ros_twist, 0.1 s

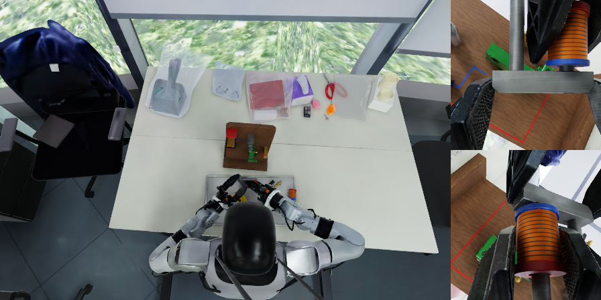R 253 -19 141, 62 72 -31, -22 54 81, 29. L 251 13 139, 73 -67 11, -31 -47 -83, 64. Camera -33 51 1038, 41 2 -91, 4 -100 -1

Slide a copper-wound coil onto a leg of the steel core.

right_twist: {linear: {x: -0.007, y: 0.011, z: 0.002}, angular: {x: 0.00, y: 0.00, z: 0.00}}
right_gripper: {position: 0.041}
left_twist: {linear: {x: 0.000, y: 0.000, z: 0.000}, angular: {x: 0.00, y: 0.00, z: 0.00}}
left_gripper: {position: 0.050}
